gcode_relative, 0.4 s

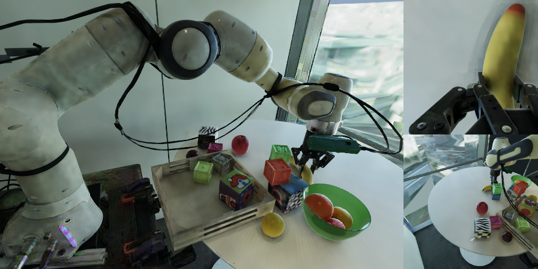R 761 -63 22, -2 -2 -100, -86 51 0, 33. Camera 188 -454 480, 33 82 -48, 93 -36 2

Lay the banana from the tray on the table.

G91 G1 X0.4 Y-0.8 Z-0.1 A0.5 B0.1 C-0.3 S0.5
